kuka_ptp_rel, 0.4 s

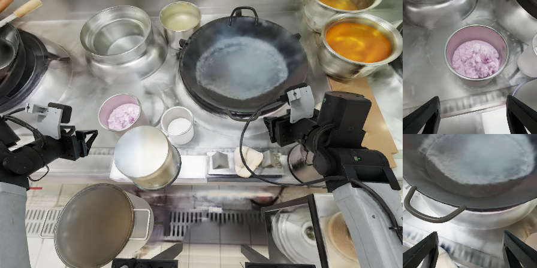R joints -3 82 75 -33 -17 -15, 416 -182 249, 74 26 -63, 34 -94 1, 67. L joints 34 86 82 -46 31 33, 373 356 250, 74 -13 -66, -18 -98 -2, 67. Camera 152 -2 709, 42 5 -91, 2 -100 -5

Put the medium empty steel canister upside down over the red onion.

R: PTP_REL {A1 3.24, A2 -1.80, A3 -2.34, A4 1.61, A5 -5.71, A6 -3.27}
R: GRIP(71.6)
L: PTP_REL {A1 5.67, A2 -2.58, A3 0.77, A4 -7.58, A5 8.28, A6 9.72}
L: GRIP(68.5)
